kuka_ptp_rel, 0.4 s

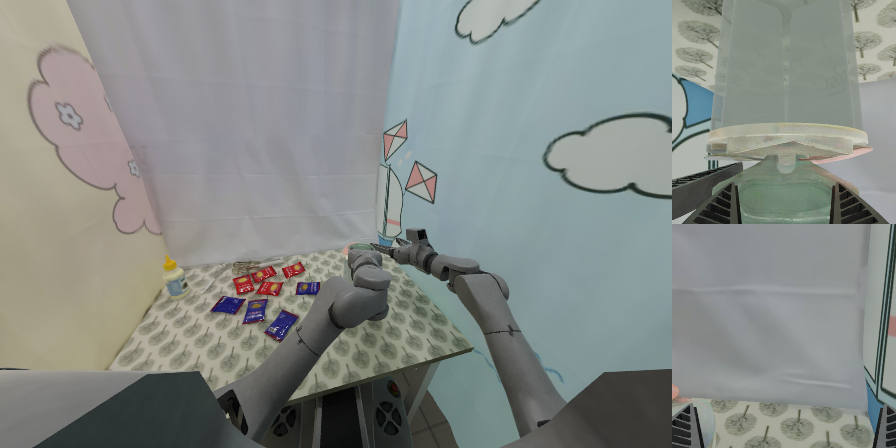R joints -84 -14 6 -115 7 -41 24, 432 -200 165, 90 34 -29, 35 -94 0, 118. L joints 73 3 47 -117 149 -44 -59, 345 -87 184, 94 -10 -34, 10 99 0, 62. Base. Camera -239 28 588, 89 -2 -45, -1 -100 2

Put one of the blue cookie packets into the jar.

R: PTP_REL {A1 -0.13, A2 0.10, A3 0.06, A4 0.16, A5 -0.07, A6 0.84, A7 -0.06}
L: PTP_REL {A1 -0.77, A2 -1.74, A3 -1.32, A4 1.59, A5 1.11, A6 -0.82, A7 1.91}
L: GRIP(62.5)
